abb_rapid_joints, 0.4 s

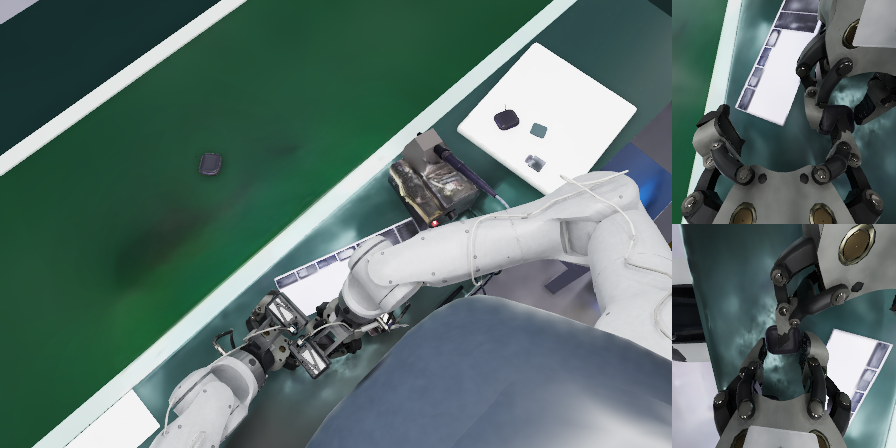R joints -44 -44 14 -105 -50 -26 44, 296 -54 15, 2 51 -86, 100 -4 0, 47. L joints 31 -60 7 -81 54 -16 1, 362 -49 26, 14 -81 -57, -99 -7 -15, 121. Camera 189 18 1017, 25 -23 -94, -68 -73 0
T_ROB_R: MoveAbsJ [-44.1,-43.8,13.8,-104.6,-49.5,-26.2,44.5], vmax, fine, tool0;
T_ROB_R: g_MoveTo 47.3;
T_ROB_L: MoveAbsJ [31.0,-60.3,7.3,-80.7,54.5,-15.6,1.3], vmax, fine, tool0;
T_ROB_L: g_MoveTo 120.6;

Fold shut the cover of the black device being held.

T_ROB_R: MoveAbsJ [-44.1,-43.8,13.8,-104.6,-49.4,-26.1,44.8], vmax, fine, tool0;
T_ROB_R: g_MoveTo 37.3;
T_ROB_L: MoveAbsJ [29.2,-55.7,6.8,-86.6,53.3,-16.4,-0.9], vmax, fine, tool0;
T_ROB_L: g_MoveTo 120.4;
